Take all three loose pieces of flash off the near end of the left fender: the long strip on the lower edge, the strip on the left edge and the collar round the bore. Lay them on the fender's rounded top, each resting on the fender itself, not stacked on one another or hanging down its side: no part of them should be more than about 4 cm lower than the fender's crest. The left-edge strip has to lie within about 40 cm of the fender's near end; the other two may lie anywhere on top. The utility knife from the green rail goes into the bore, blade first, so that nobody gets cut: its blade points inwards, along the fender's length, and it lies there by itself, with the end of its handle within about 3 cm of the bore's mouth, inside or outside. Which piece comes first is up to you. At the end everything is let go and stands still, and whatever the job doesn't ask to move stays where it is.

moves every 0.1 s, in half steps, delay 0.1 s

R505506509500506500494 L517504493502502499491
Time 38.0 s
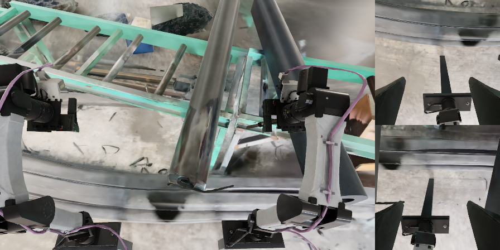C556 R578645344499589546600500502087 L401645343500588548600500500087

R512510519499514498494 L534508488502504499491
R520518534501522498491 L558508477508508500485
R527526542501530498494 L570500469515508502489
R530530543501536498500 L576496461517506501494
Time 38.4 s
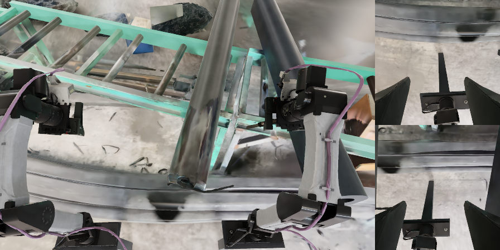C556 R580647349503588547600499495076 L410650340504589546600499493068

R529530541499538496493 L574502461516504499490
R531530541501540496494 L570510463514502498490
R531530543501540496500 L568514463514502498494
R521522529501532498500 L545506474512498499500
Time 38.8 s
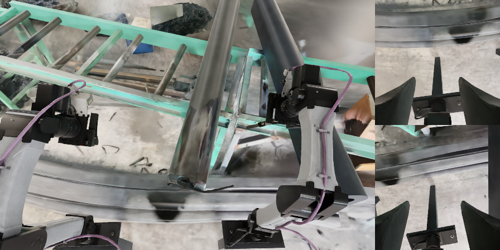C556 R585652356513588546597497478070 L424653334508586551599500485059

R521522529501532498494 L542506473514498498489
R523524535503532497494 L548510473514500498489
R527530542503536495500 L562516463515504495494
R519526530501528496500 L541506475513500496500
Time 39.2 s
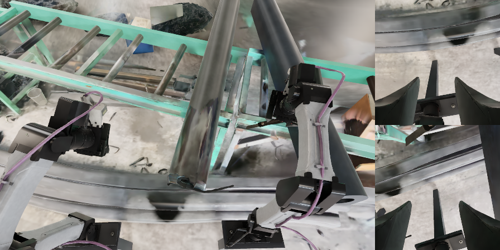C556 R589656361521587544593495464065 L434656329512583554598500478048

R521528529503530495493 L538508474513498496490
R523526535505532494493 L547512476515500495490
R528532540505536494500 L559520466515504495494
R521528529501530498500 L536510479513498494500
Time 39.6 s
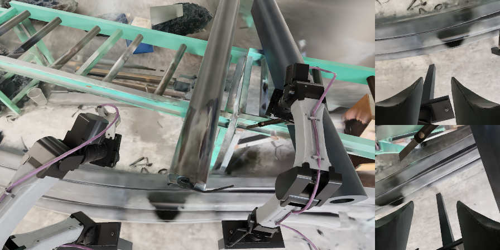C556 R592661367529586541587494451058 L444661323517581557596500471038

R521526529505530496494 L534510480515496494490
R525524534507532494494 L545512476517498493490
R528530538507536494500 L557520466519504492495
R521528529503530495500 L536510479515498494500
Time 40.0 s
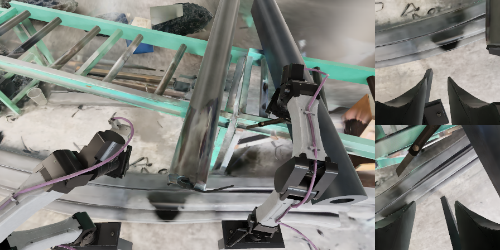C556 R595666371536585537580493440053 L454665317522577559594500465028

R522524531507530494495 L532510480515496494500
R525518536512532492495 L544512479518498490500
R529522541512536490500 L555520469518502490500
R524520531508530493500 L534512482514498492500
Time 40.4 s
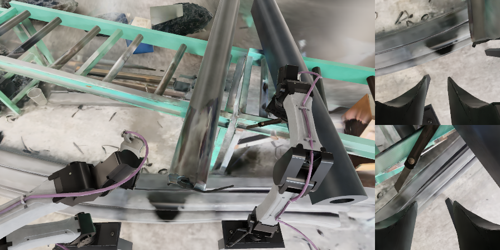C556 R598670375542584534572492431048 L461669312526574562592500461028

R525520534508530493500 L538512487516496491500
R526514540514532492500 L547518484518498490500
R531518547516536489500 L559528474519502492500
R526510538514530490500 L538520487513498496500
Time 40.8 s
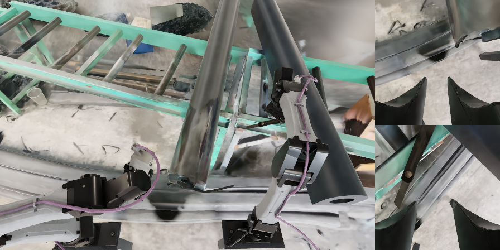C556 R602678379549583527560491420048 L471675306533568565589499455028

R528512538516530489500 L543518496515496495500
R531510543517532489500 L554516499519496492500
R532514545517534489500 L559524495519500494500
R527510536514528490500 L537518499516498497500
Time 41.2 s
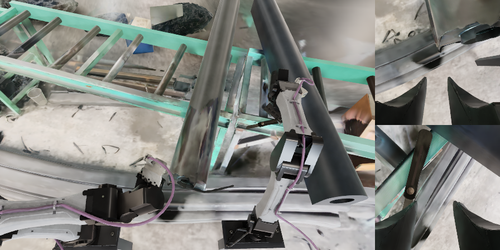C556 R605684384555581522548491413048 L481679304537562569588500453028

R529512533516528489500 L523508506514496498500
R529506535517528489500 L519502509512496497500
R529506535517528489500 L519502509512496497500
R528506531516526489500 L514504506510496497500
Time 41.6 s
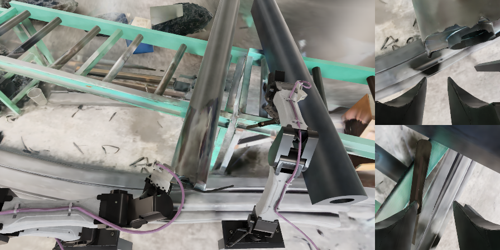C556 R608688387559578518538492408048 L486681304538559571588501453028

R525504528514522492500 L512502505508498500500
R520494525514518492500 L508498506508498500500
R518492524512516492500 L504496505506498498500
R519494523512514492500 L502494506506498498500
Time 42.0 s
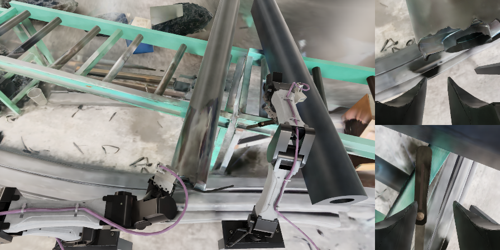C556 R609691389562577516531494405048 L487682304538558572588501453028

R519498522510514491500 L499494504
R519502522510514491500 L499494504
R518498520510514491500 L499494504
R516492518510510493500 L499494504
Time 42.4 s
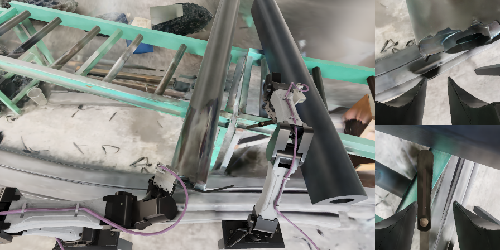C556 R610694390564576513527495404048 L487682305538557573589501453028

R513484517510508493500 L501496502
R511482516508506493500
R513484515508506493500
R513484515508506493500
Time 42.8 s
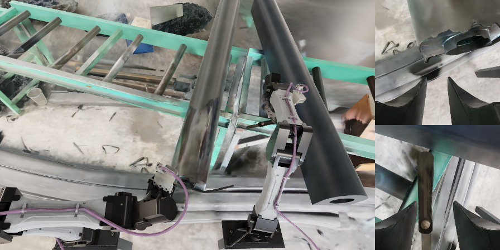C556 R611693391565575514525497403048 L487682305537556574589502454028

R509490510505504494500
R506496507
R503498503
hold
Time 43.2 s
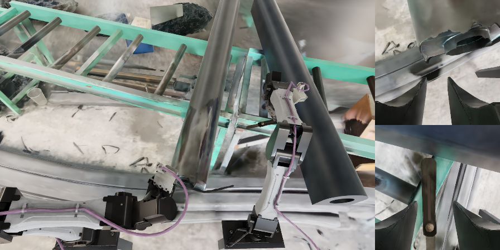C556 R612692392567573514523498403048 L487682305537556574589502454028

hold
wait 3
R507506504 L506502507
R515512508 L512502513
R531524514501498496500 L522510525
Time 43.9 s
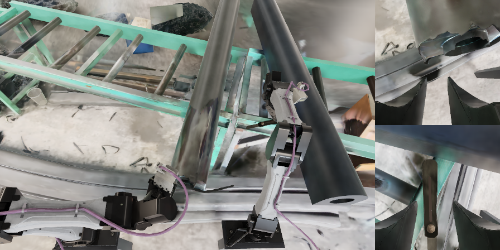C556 R612692393567573515523499403048 L488681305539555574588501453028

R548536515498496494500 L532514537
R559546508493496492500 L530516539
R560560499487496491500 L531510535
R545564489484494494500 L529502527
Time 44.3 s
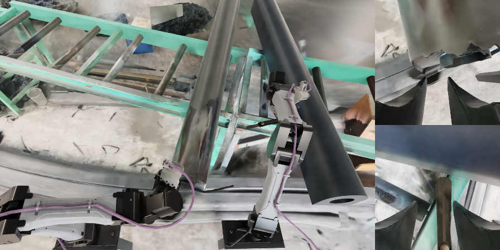C556 R620695400570568521523506403048 L492686310537555575589503454028

R530566483480494497500 L528498523
R515560479483496499500 L524492518
R508556479485496500500 L521488515
R503548476485498500500 L518484511
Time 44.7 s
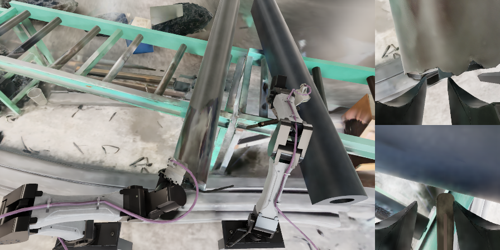C556 R624701401571567521524504403048 L494688313537556574588504453028

R503542474486498502500 L517484509
R503538476486498502500 L517482509498498494500
R501538475486498502500 L515482508498498494500
R501538475486498502500 L515480508498498494500
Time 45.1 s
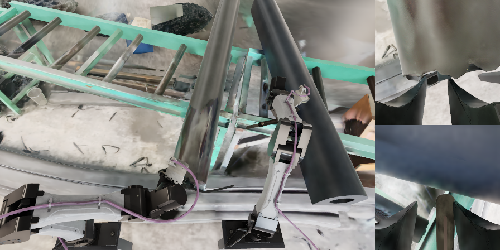C556 R624702401572566521524504403048 L494688313537557574588505453028

R501538475487498504500 L515480508498498494500
R501538475485498505500 L511486507
R501538475485496505500 L505496503
R499536475487498504460 L501500502499500498471
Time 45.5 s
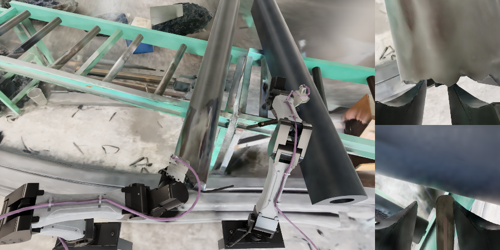C556 R624702401572566521525504403048 L496686314538556574588502453028

R499536475487498504460 L501498502499500498471
R495534485492498509470 L493500506502496501488
R490534488493498511491 L494498508501492498495
R490534488493498512500 L495498510501492496495
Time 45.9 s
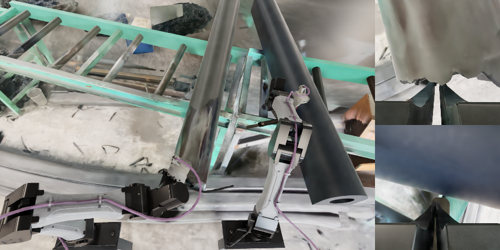C556 R626702399575564518524499403000 L497686313539557572587503450006

R491532490495498510500 L495498510501492496495
R491532492495498510500 L496498507501492496495
R491532490495498510500 L496498507501492496495
R491532490495498510500 L496498507501492496495
R490524488495498510500 L494498502501494498495
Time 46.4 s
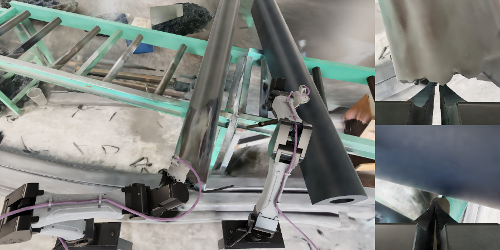C556 R626702399575564518524499403000 L497686313539557572587502451006

R490516486495498510500 L493498496
R482496480493494512500 L488494481
R477476480495490512500 L484492467
R458462471494476514500 L478480448
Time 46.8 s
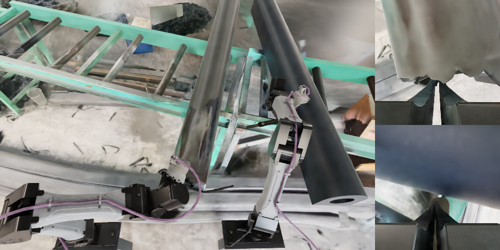C556 R625702398573566518525499403000 L496686311537556574589501454005

R443448469494464514500 L472466433
R430436467494452514500 L479446437499498496497
R423424473499446511500 L499430440496498487500
R422412477505442509500 L539430442482496476500
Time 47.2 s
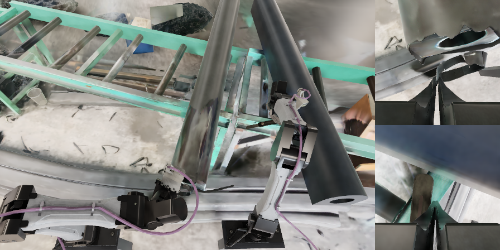C556 R617702389563575523541493409000 L491683304532558575591504458003

R417402481507440508500 L563440444471494471500
R418404476508438506500 L578454446460494472498
R419410474510438505500 L582474440453496476499
R423420473510442505500 L577480442454498478499
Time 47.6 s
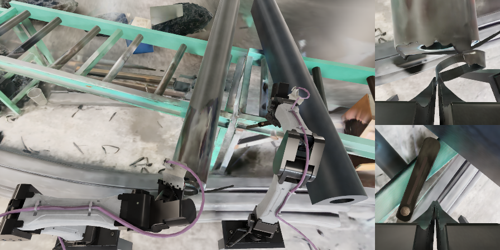C556 R608695384551578536562496421000 L499673300533561572594487468002

R431426477509448503500 L569482444456500480499
R439432483509454503500 L555484452462502484499
R456442492511466501500 L538494458472506491499
R461446495511472501500 L530498460475508495499
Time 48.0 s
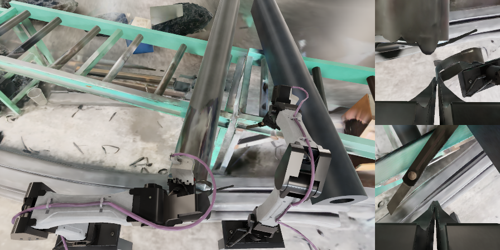C556 R598689378537580547579499439000 L510668297537569563593468480002

R464450492511474501500 L525498463479510498499
R464448492513476500500 L526496467479510498499
R467446493512478499500 L522496468481510499499
R470444496514480498500 L519498467481512499499
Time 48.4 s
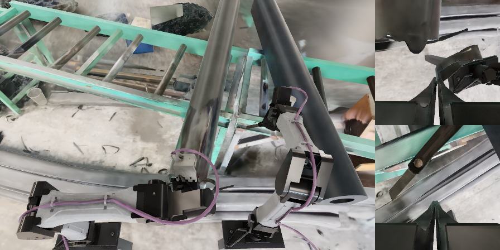C556 R595688376531581549584500446000 L513666296537571559592463486002

R470446496514480498500 L519500467484512501499
R471448494513482500500 L519500467484514501499
R472448496513482500500 L519500467484514501499
R477450499512486499500 L513502467486514502499
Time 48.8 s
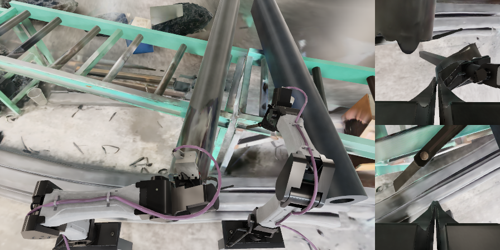C556 R593687375527581552588501452000 L515665296538573556591460491002

R481456499512490499500 L509504466491516505499
R484458501512492499500 L507506467493516506499
R485458500512492499500 L505506467493518506499
R486456502512494499500 L505506467493518506499
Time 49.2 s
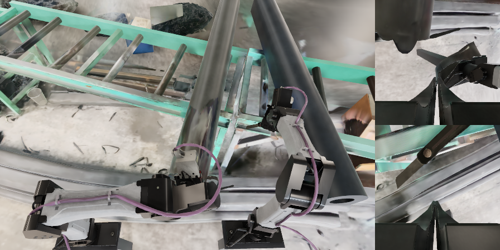C556 R592687374526581552589501454000 L516665296538574556591459492002

R487454504512494499500 L505506467493518506499
R488460503512496499500 L504506470495516506499
R493474504506496498500 L503504480497512505499
R497488503 L502504485499510504499
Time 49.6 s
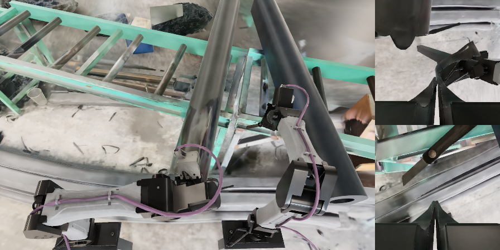C556 R590682374525578557590503456000 L516665294539576552591460489002

R499496504 L502502491501506502499
R501496504 L501500496
R501496504
R501496504
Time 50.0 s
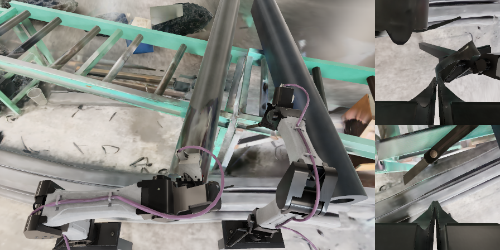C556 R590682374525579556590503456000 L516666293540576550591461487002

R502494506
R502496506
hold
R500504500
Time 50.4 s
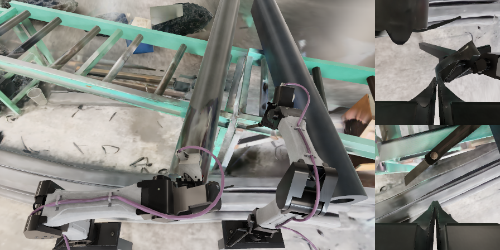C556 R590681375525578557590503456000 L516666293540576550591461487002

R500504500
R500504500
R500504500
R500504500
R500504500
R500504500
R500504500
hold
R509506508500508500514 L517486509488492493499
R515506514499516498511 L535472519473484485499
R531510528501530496519 L543462531461480480499
R544510537503544495510 L536464546454476480499
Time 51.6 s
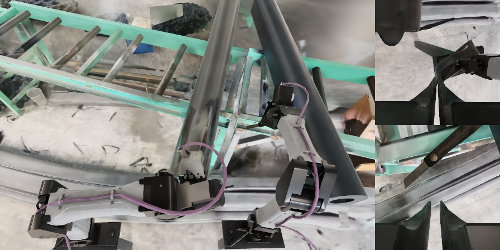C556 R592682377528578555588502453015 L520661295542578547589455495002

R556512542502556493517 L526468553453476481499
R560514541504562493511 L521470556452476479499
R562514540505564490518 L510474562450478479499
R563514538507564489512 L502478564448478480499
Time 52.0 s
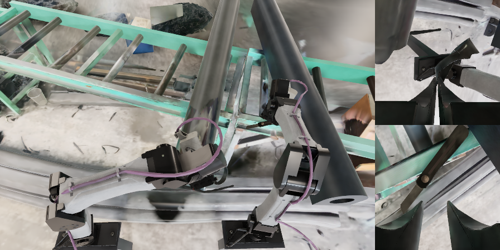C556 R599686385543578545574498433037 L523656308543582537583448519002

R547506524508548491507 L503488539461486487499
R548508521509548489500 L499492538463488486499
R552508522509550489500 L493494548460486485499
R546508522507544489500 L493494540465488487499
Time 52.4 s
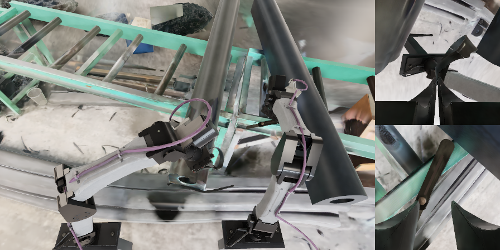C556 R605688390555575536558497418043 L522654317546585527577447536002

R549516517507546489500 L486498550463486488499
R556516519509550487500 L484500553461486487499
R551512518511544488500 L488500543465488487499
R552520514511538488500 L482504551463486486499
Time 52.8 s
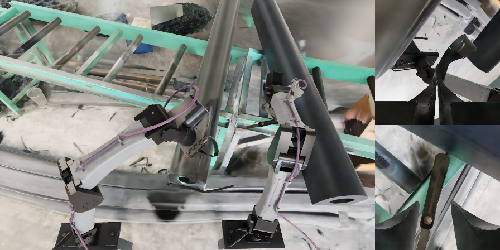C556 R610692395563573526541496409043 L518654329547586520570450552002

R555524511509536489500 L480506552460486485499
R554520507507532489500 L483504547464488486499
R559530501506524492500 L479510550463486486499
R558536498504518493500 L477512550460484485499
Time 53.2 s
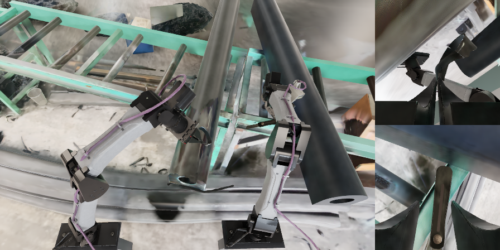C556 R614695398567571521532498405043 L515655337549586512563455564002

R551530497502514493500 L481510543464486486499
R540540488496510495500 L484522532464486484499
R532546488496508495500 L488530516463486480499
R527550486496508495500 L489542497463488482499
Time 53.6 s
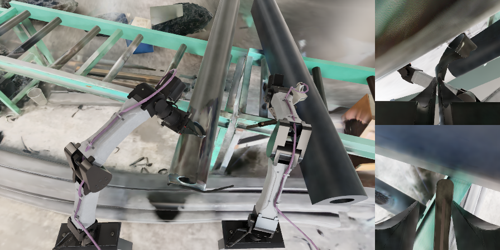C556 R619699401569569522528502404043 L512660347554584504553462576002

R524558476493508496500 L484536482469488486499
R522558475491508497500 L488502474481494487499
R521550473489506497500 L488486474488496489499
R521542473489506499500 L492486479491498492499
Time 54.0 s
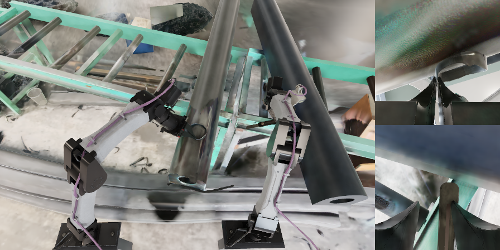C556 R620702401570568523528503404043 L510668347556583499548469582002

R519542472489506499500 L492486479491500492499
R519542472489506499500 L492484481492500494525
R519542472489506499500 L494484481492502494525
R519544472489506499500 L492482481492500494517
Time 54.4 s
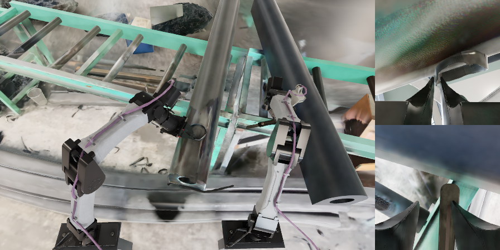C556 R620702401570568523528503404043 L510668347557582499547469582025

R519544472489506499500 L492482481492500494500
R514542471488506501500 L483468484494500495500
R512542471488506503500 L473456487496502495500
R512542471488506503500 L473450493498502494500
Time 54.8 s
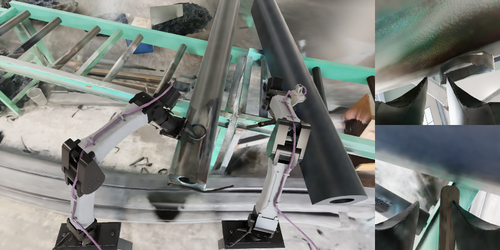C556 R620702401571567523528503404043 L508668344555583494547474584026

R512542471488506503500 L475442499508504491500
R512542471488506503500 L479442498512506490500
R512542471488506503500 L477448494512508492500
R512542471488506503500 L477450494512508492500
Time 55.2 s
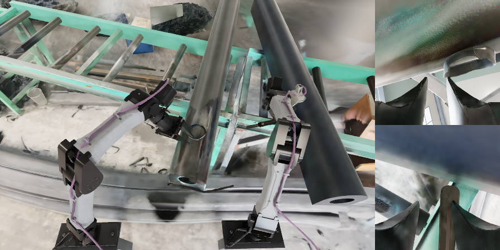C556 R620702401571567523528503404043 L506666344555583494548474584026

R512542471488506503500 L480452496514510492500
R512542471488506503500 L480452496515510494500
R512542471488506503500 L480454496513508494500
R512542471488506503500 L483456499513506494500
